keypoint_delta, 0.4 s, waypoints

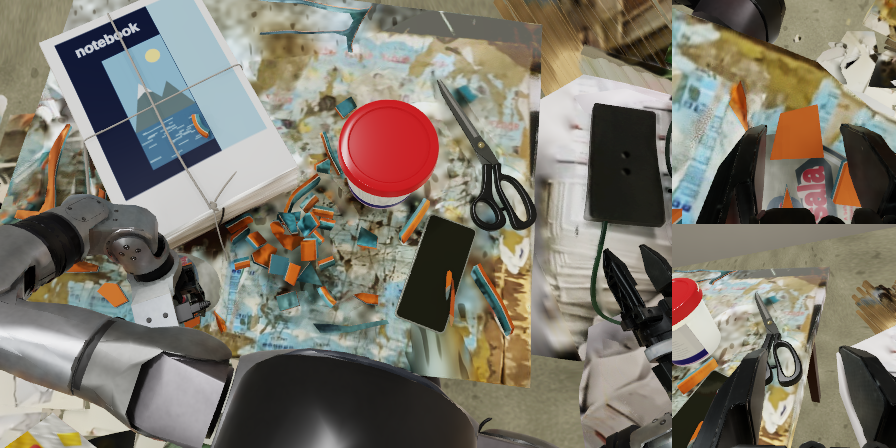R 326 531 101, -18 31 93, 98 17 13, 42. L -209 681 45, 11 87 -49, -97 -2 -26, 42. Camera 704, 0 97 25, 100 0 0

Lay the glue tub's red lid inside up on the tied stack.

R497501523468494483448523487 L501447500498501498507500501
